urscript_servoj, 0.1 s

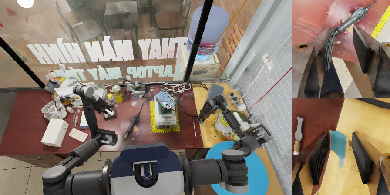R joints -62 43 60 -86 52 92 4, 457 -489 25, 1 0 -100, 22 -97 0, 30. L joints -131 -113 96 -107 -6 143 -49, 484 235 307, 4 -31 -95, 42 -86 30, 24. Camera -91 -10 1426, 51 -2 -86, -9 -100 -3
servoj([-1.0861, 0.7534, 1.0429, -1.5041, 0.9114, 1.5987, 0.0718]) # right
rq_move(154) # right
servoj([-2.2915, -1.9646, 1.6733, -1.8634, -0.1108, 2.4978, -0.8586]) # left
rq_move(172) # left

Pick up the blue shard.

rq_move(173) # right
servoj([-2.2884, -1.9595, 1.6714, -1.8710, -0.1136, 2.4998, -0.8522]) # left
rq_move(164) # left
